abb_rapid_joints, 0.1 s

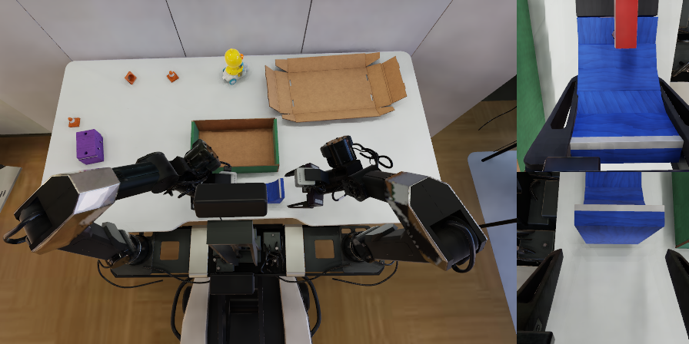R joints 26 88 -24 0 45 -55, 148 -128 60, -2 77 -64, 100 2 0, 84. L joints -54 97 -52 28 -12 32, 140 82 51, 0 -34 -94, -100 -3 1, 54. Camera -48 -36 820, 31 0 -95, -1 -100 0
T_ROB_R: MoveAbsJ [26.2,87.8,-23.8,-0.4,45.5,-54.6], vmax, fine, tool0;
T_ROB_R: g_MoveTo 84.1;
T_ROB_L: MoveAbsJ [-54.0,96.9,-52.0,28.5,-12.4,32.3], vmax, fine, tool0;
T_ROB_L: g_MoveTo 54.1;

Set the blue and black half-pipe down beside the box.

T_ROB_R: g_MoveTo 83.8;
T_ROB_L: MoveAbsJ [-53.9,96.8,-51.8,28.2,-12.4,32.3], vmax, fine, tool0;
T_ROB_L: g_MoveTo 13.4;
